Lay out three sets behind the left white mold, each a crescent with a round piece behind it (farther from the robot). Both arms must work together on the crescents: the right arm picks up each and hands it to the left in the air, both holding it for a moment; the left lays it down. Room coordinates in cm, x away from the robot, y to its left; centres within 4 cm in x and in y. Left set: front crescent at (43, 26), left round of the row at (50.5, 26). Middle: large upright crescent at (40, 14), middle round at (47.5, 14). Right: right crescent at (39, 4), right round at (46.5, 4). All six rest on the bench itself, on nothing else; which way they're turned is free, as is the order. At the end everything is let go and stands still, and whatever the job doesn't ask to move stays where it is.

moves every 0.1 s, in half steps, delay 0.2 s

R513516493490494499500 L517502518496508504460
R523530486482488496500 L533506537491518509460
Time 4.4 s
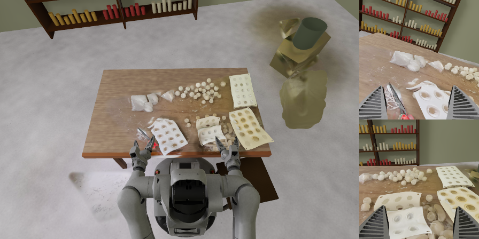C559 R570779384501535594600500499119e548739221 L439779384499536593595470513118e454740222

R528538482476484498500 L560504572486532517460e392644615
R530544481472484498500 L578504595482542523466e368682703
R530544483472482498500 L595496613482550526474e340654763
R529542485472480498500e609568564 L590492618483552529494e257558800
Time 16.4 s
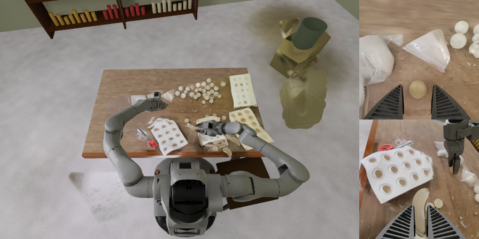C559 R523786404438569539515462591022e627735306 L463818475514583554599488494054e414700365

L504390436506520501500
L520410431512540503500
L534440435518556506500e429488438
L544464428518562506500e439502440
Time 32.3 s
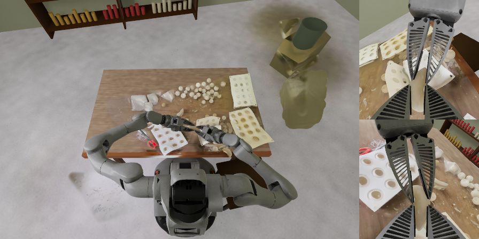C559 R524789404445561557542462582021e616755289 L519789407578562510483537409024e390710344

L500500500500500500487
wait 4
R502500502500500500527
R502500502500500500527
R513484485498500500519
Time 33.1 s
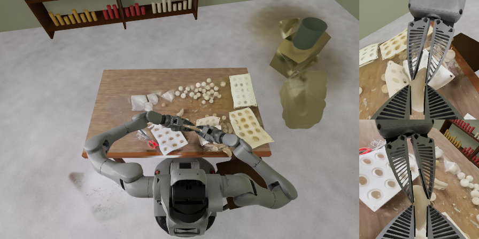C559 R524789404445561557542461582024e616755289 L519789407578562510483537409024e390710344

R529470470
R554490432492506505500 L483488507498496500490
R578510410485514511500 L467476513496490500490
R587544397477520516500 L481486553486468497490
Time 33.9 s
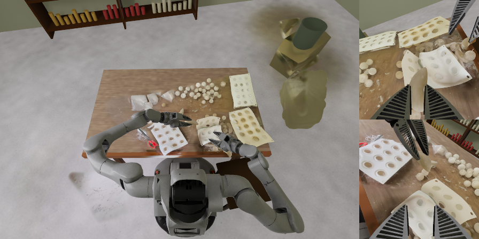C559 R549788390451563561557470577046e611752259 L515788417575562521503529404024e390709344

R601550419479528516500 L520526598474444498490e562552548
R595544424480528516500 L523548582472446496490
R593542426482526517500 L523552584474448496490
R567530446489520513500 L521568562482464496490
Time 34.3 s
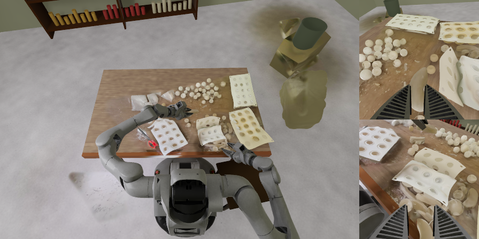C559 R574799373459568561575488565046e599747238 L517792443561567542548510413024e401717354

R543520464491514509500 L517586538488482499490
R514506481495504506500 L508590519494492499490
R499500492 L505582514e526542498
R492498497 L506562505e517536493
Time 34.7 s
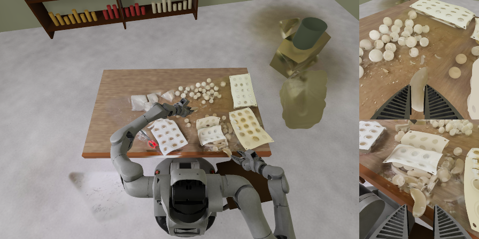C559 R587804363462570561583497555046e593744232 L519807455552571547567501426024e414725360

R494496499 L506546499
R492496499 L506520499
R492496499 L504506498
R492496499 L504498500
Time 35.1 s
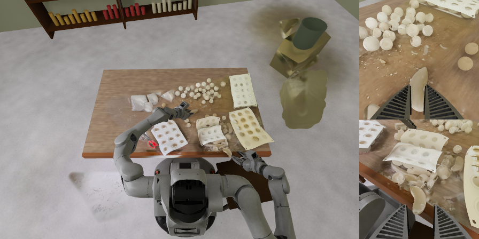C559 R588805363462570560584498555046e593744232 L519818456551571547568500426024e417730360

R492496499 L504498500
R492496499 L504498500
R492496499
R494496499
R496498500
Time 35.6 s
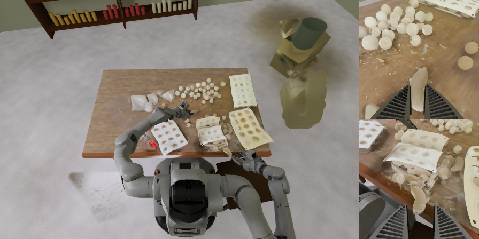C559 R588805363462570560583498555046e593744232 L520819456552571547567500426024e418731360

hold
hold
R489520511 L500500500500500500532
R482544525500502502500 L500500500500500500532
R481550536 L493484493500500500523
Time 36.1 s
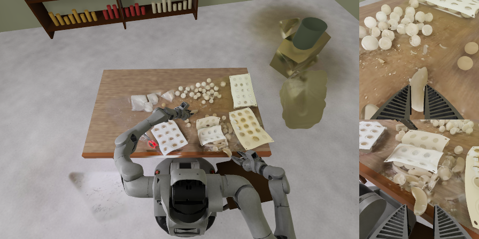C559 R587805363461570560583499555046e593744232 L520819456552571547567500426028e417731360

R482548543 L483468484500500500505
R487536539 L468446473
R491526533 L457432464
R498514520 L462446471
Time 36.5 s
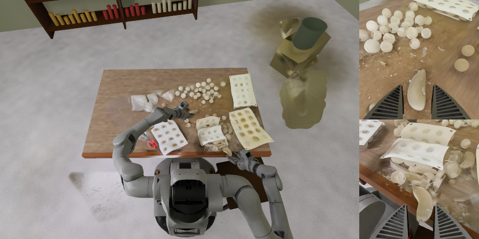C559 R582815368460570560584500555046e594748236 L518813455552571548567500426054e414729359

R503504510 L472466477
R504502504 L485486487
R504502504 L495496493
R504502504 L498502496
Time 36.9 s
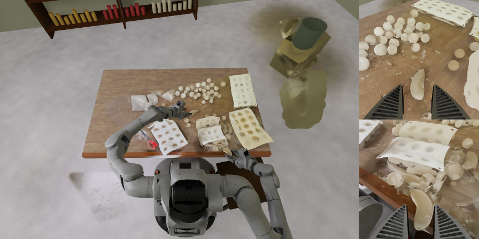C559 R581817371461569560584500555046e594750238 L513804450552571548567500426054e407726355

R504502504
R504502504
R504502502
hold
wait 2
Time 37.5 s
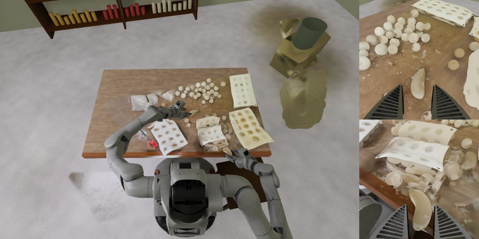C559 R581818371461569560584500555046e594750238 L512804449552571548567500426054e406726355

hold
hold
R500500502500502500468
R500500502500502500468
R498498500502500500484 L497492490502506500500
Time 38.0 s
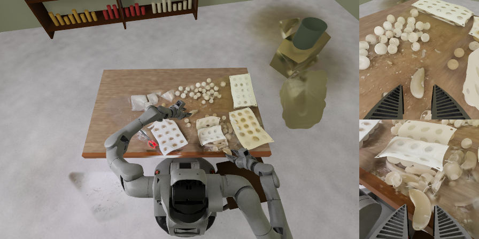C559 R581818371461570560584499554038e594751238 L512804449552571547567500426054e406726355

R498498500502500500489 L496486480506512501500
R498470496500500500489 L489476461512524501500
R499444492500498500489 L487462443516534501500
R478418494502494498490 L482454436520538502500
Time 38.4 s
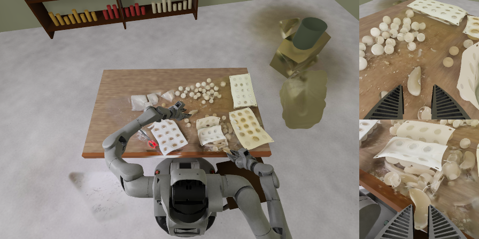C559 R582817372462569561584499554025e594751238 L512802445555570545562502422054e403724352

R460402500504490498490 L480452434522540502500
R417426529510482495490 L480454430522542502500
R387460556515474489490 L480452428522542502500
R379466576519470488490 L480452428520542502500
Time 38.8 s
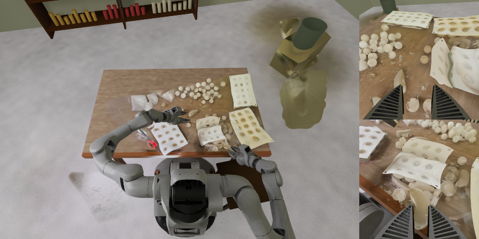C559 R577801373461569561582495557025e597749240 L510794431566565537538513408054e392717344

R383466580521470486490 L480454428520542504500e468478453
R382464582523470486490 L484456428522542504500e476484458
R384462582523470486490 L489470419518542502500
R390462583521472484490 L517496441514532501500
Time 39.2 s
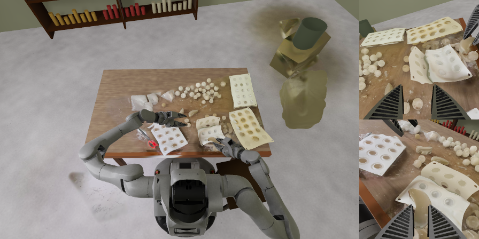C559 R552796386454565561568482571025e605754255 L507783416575562524508528404054e385711335

R396462583521474484490 L545518468512524501500
R426464570519480488490 L560534485506514501500
R453466554515486493490 L556538501
R477480528508494497490 L542530506
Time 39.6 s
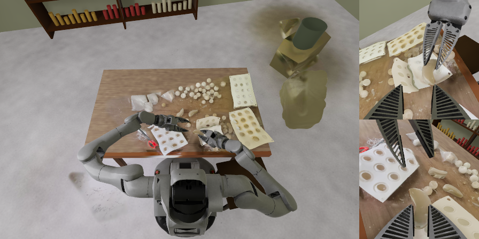C559 R530793398448562559553469579025e613758278 L510783406578561515489536407054e384711333

R495486514 L528522504
R498496502 L512512505e509520507
L502508504e504514500
L498510500
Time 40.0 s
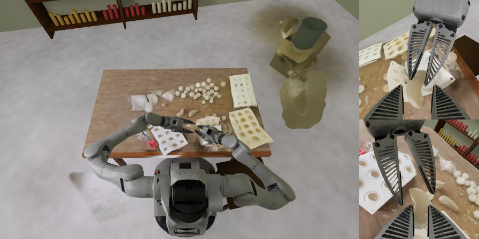C559 R525789405447560560547462580025e614758288 L519788406579560514488537408054e388717339

L498508500
L498504502
L498504502
L498504502
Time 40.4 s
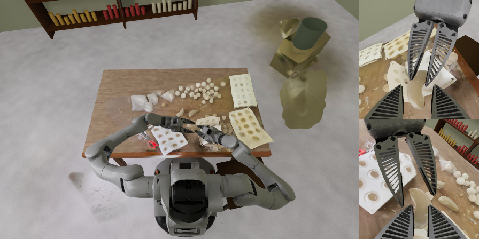C559 R525789405447560560547462580025e614758288 L519788406579560514488537408054e389719339

L498504502
L498504502
L498504502
hold
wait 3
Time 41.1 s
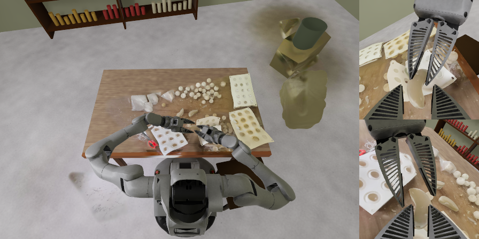C559 R524789405447560560547462580025e614758288 L519789406578561514488537408054e389719339

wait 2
L500500500500500500460
L500500500500500500460
L500500500500500500478
L500498500500500500487
L500498500500500500487
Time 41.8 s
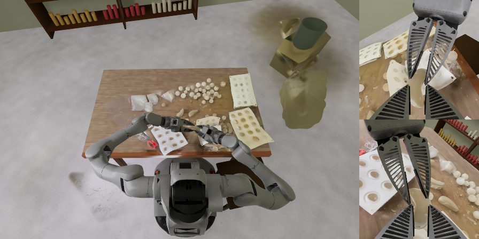C559 R524789405447560560547462579025e614758288 L519789406578561514487537408028e389719339

L500500500500500500487
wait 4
R500500500500500500517
R500500500500500500517
R513484485500500500512 L502498498500500500491
R527470472 L502498498500500500491
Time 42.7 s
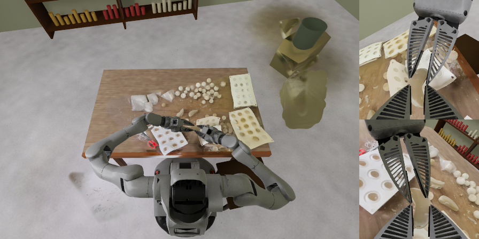C559 R525789405447560560547462580028e614758288 L519789407578561514487537408024e389719339

R547484486484518503500 L476486504498496500491
R563494512470538503500 L451476508496494500490
R573488561470550501500 L418492545488476499490
R567488586470554501500 L401510578480460498490
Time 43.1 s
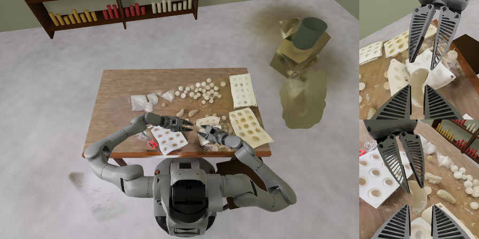C559 R532786402452564560554468578040e614757289 L516788407578561514489536407024e388717338

R587502604460566499500e541384696 L389526599476452500490
R612504620450578496500e536360706 L389528599476452500490
R641498637442592493500e529334713 L391526599478452498490e501514494
R665492651434606492500e535284714 L391526601478452498490e504520502
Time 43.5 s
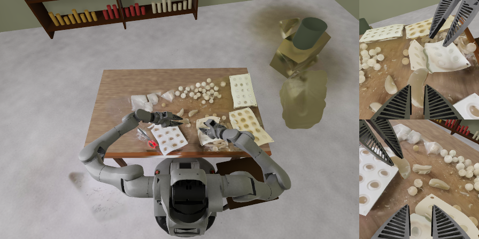C559 R534787410459570558568481570040e613755309 L497790422573563526514523404024e385714333

R694484666429618488500e528244711 L398542587472454498490
R735476683427630484500e508220702 L398534591474454498490
R758500691429634480500e478256683 L416540587482462498490
R772520698434634476500e447294670 L435560575486470499490
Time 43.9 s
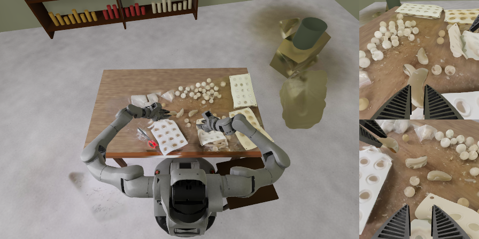C559 R531793419466581548579498561040e614743330 L475796441563568538546506411024e386716335

R753520679450616476500e446334634 L468580547492484497490
R713512653470590477500e451374598 L487588529498494500490
R648480615491558483500e469408559 L501570512
R566458574507524491500e488444527 L504548504e518534506
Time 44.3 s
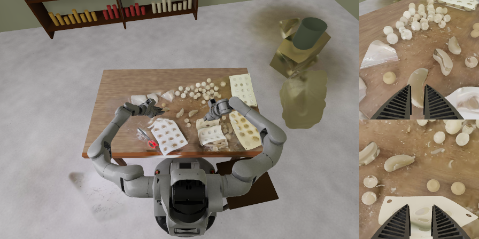C559 R551805434488595529598505521040e610724348 L463809455556571543561499421024e390721341

R502474526 L502522502e510524499
R493490507 L505514494
R496498504 L502504498
hold
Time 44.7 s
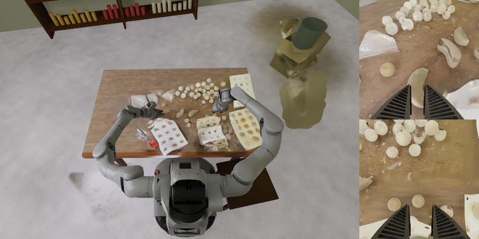C559 R566801446500596529600499503040e607714355 L463817456556571542561499421024e393726342

hold
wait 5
R498518502 L500500500500500500527
R497534506 L500500500500500500527
R501556510 L491482491500500500519
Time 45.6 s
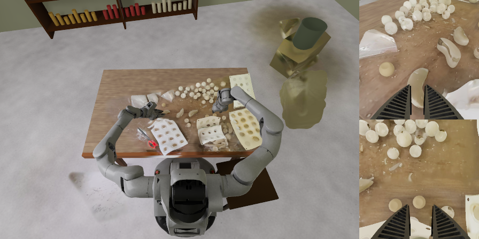C559 R565801447499595530600500503040e607714355 L463818456556571542561499421027e393726342

R499570510 L481464484
R499566508e481514510 L459438466
R499556506e483510511 L442420453
R501530516 L424430445
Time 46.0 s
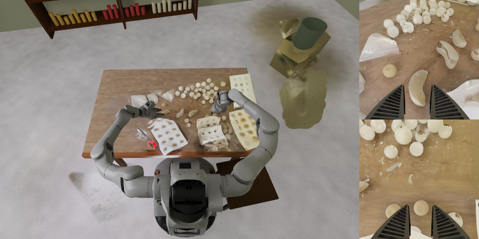C559 R564812449499596529600500503040e604717356 L461812454556571543561500421048e390723339

R501524514 L419446441498498504500
R504522502 L436468452
R504512498 L457482464500498502500e482484456
R504506498 L482494480e492500475
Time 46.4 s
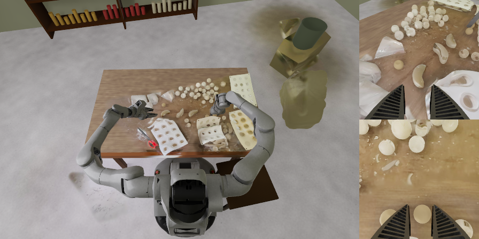C559 R563817451499595530600500503040e602719358 L449799446556571543561500421048e382714329

R504506498 L496518480
R504506498 L501510490
R504506498 L500502496
R506506499 L502502496
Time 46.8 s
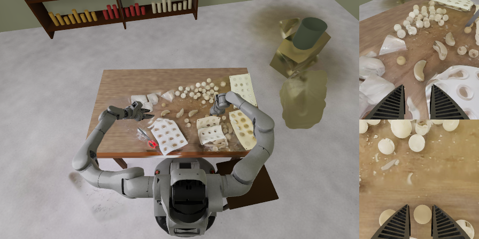C559 R563818451499595530600500503040e601719358 L443796442555571544562500422048e380712323

R506506499 L502502496
R502504498 L502502496
R502504498
R502504498
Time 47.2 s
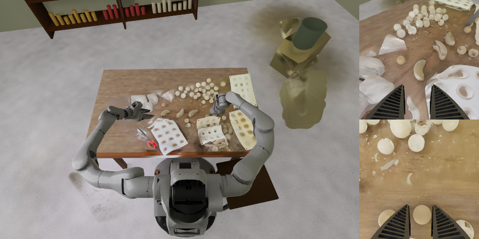C559 R564818451499595530600500503040e601719358 L443796441555571544562500422048e380712323

R504504498
R504504498
R502504498
R502502498
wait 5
R502502498498500500480
R500502498498500500480
R498500498500500500491
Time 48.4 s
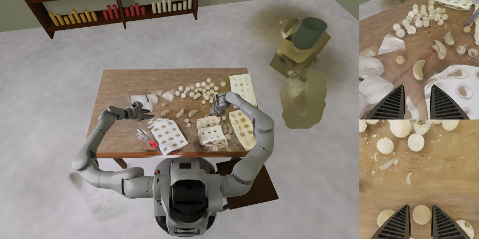C559 R564819451500595530600500503035e601719358 L443796441555571544562500421048e380712323

R496500498500498500493
R496474502500500502493
R497446506500500502493
R470420525504494502490
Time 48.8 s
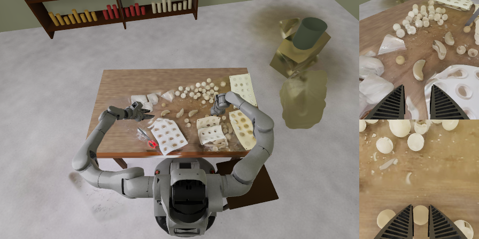C559 R564819451500596529600499503027e601719358 L443796441555571544562500421048e380712323

R436406543510488503490
R397436553516478503504
R372468559522472504500
R360486560522472506490
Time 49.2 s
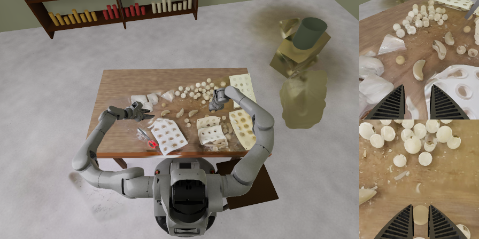C559 R557806456497594533600500509027e598715361 L443796441555571544562500421048e380712323

R357492556520472506490
R367504555520474506504
R375516553518476506500
R422554539510484503490
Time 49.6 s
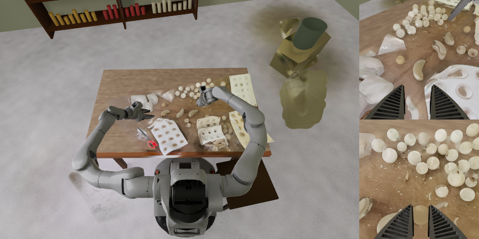C559 R531803468487588545596499528027e588716366 L443796441555571544562500421048e380712323

R460582525504494502490e440554501
R485572511500498500504e458550494
R488556497
R492526497498500502490
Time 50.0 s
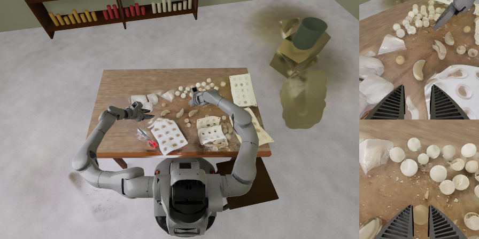C559 R519811477482584550593498537027e578722368 L443796441555571544562500421048e380712323

R496508500
R498502498500500502504
R498502498
R498504496500500500490
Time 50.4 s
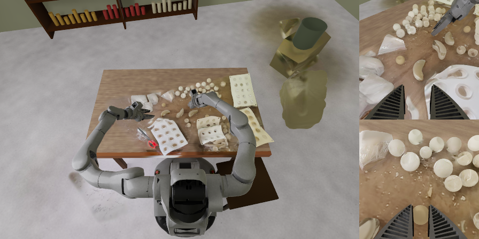C559 R518818477481585550593499537027e574726367 L443796441555571544562500421048e380712323

R498504496
R498504498498500500504
R498504498
R498502496500500500490
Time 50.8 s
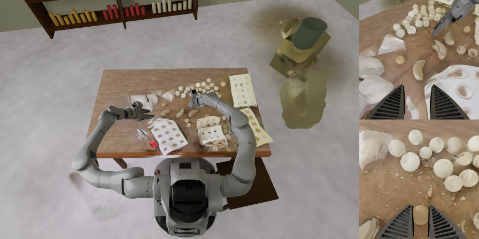C559 R518818477481584550593499537027e575726367 L443796441555571544562500421048e380712323

R500500500
R500500500500500500504
hold
R500500498500500500490
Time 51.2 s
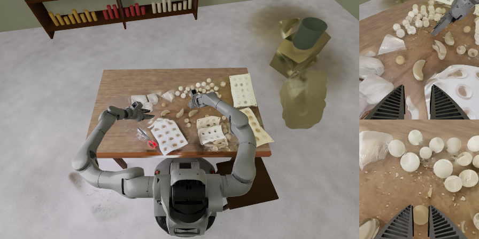C559 R518818477481584550593499537027e574726367 L443796441555571544562500421048e380712323

hold
R500500500500500500504
hold
R500500500500500500490
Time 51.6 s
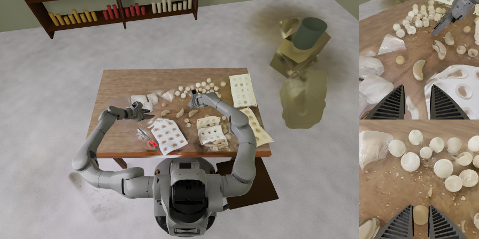C559 R517818477481584550593499537027e575726367 L443796441555571544562500421048e380712323

R500500500500500500515
R500500500500500500515
R505476488500500500511
R508452479
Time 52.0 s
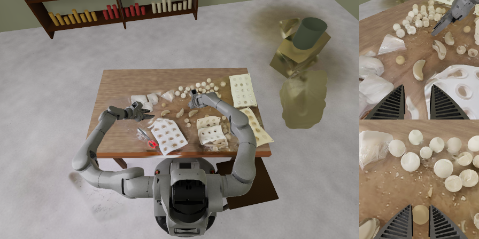C559 R517818477481584550593499537034e576726367 L443796441555571544562500421048e380712323

R528416458496502500500
R545394440492504499500
R581426429482508494500
R607466421473510492500e545478488
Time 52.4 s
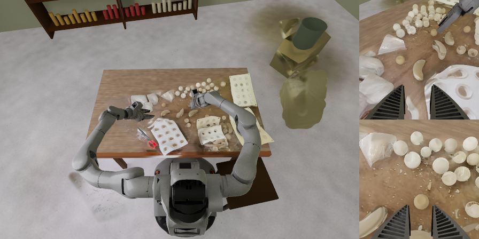C559 R520808469482586548593499536040e583722366 L443796441555571544562500421048e380712323

R611482419471510489500e535482489
R608496413469512491500
R584496439477508492500
R559488465486506495500
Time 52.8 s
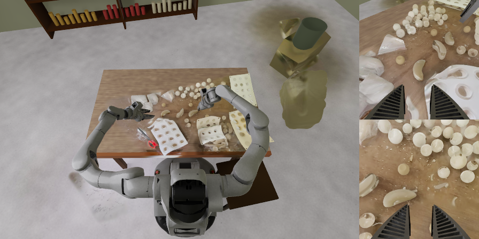C559 R540802452490594532595500530040e593716364 L443796441555571544562500421048e380712323

R524490482494502499500
R508492497e508482499
R500494500e504484500
R495486508
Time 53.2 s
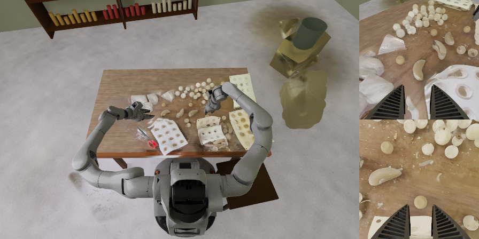C559 R550802445494597523596499527040e596714362 L443796441555571544562500421048e380712323

R493488507
R493490505
R494490503
R496490504
